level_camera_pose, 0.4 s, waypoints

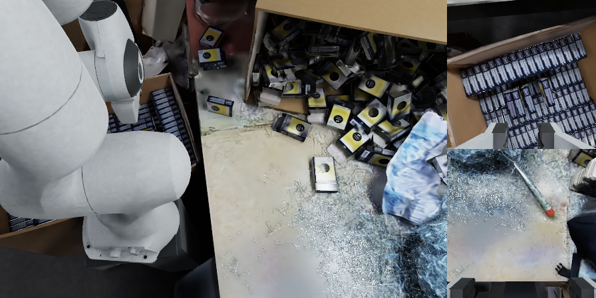R 194 458 -173, -4 100 -1, 14 -1 -99, 78. L -226 686 454, 0 100 0, 4 0 -100, 25. Camera 749, 0 91 41, 100 0 0
R548614207496600499514499401078 L444672363500600500504500400025

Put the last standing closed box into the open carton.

L467663366498600501484500401027
